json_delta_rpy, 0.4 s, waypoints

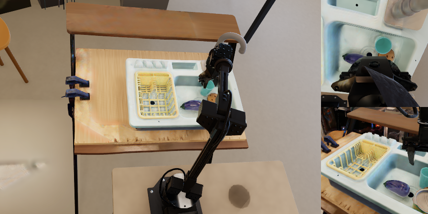R 325 -153 105, -1 -9 -100, 15 -98 8, 38. Camera -186 263 881, 47 -25 -85, -17 -97 19

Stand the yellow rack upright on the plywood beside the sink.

{"arm": {"position": {"x": 34.2, "y": 167.6, "z": -12.3}, "rotation": {"roll": 4.1, "pitch": 0.3, "yaw": -11.4}, "grip": 0.69}}
